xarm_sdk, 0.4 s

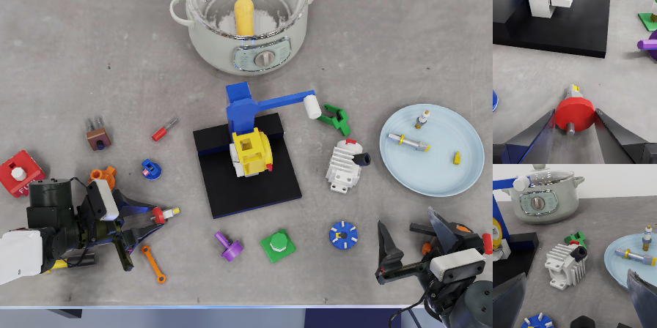R 233 -250 130, 94 26 -22, 24 -96 -14, 85. L 283 167 25, 33 -78 -53, -92 -40 3, 34. Camera 2 6 878, 41 -1 -91, -2 -100 0
right.set_servo_cartesian([232.5, -250.2, 130.4, -147.6, -74.9, -17.8])
right.set_gripper_position(816)
left.set_servo_cartesian([282.9, 167.4, 25.0, 177.2, -58.2, -64.0])
left.set_gripper_position(324)

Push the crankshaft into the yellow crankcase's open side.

right.set_servo_cartesian([244.1, -188.1, 191.6, -155.3, -79.0, 11.0])
right.set_gripper_position(767)
left.set_servo_cartesian([331.8, 118.3, 86.9, 136.9, -62.8, -31.6])
left.set_gripper_position(0)
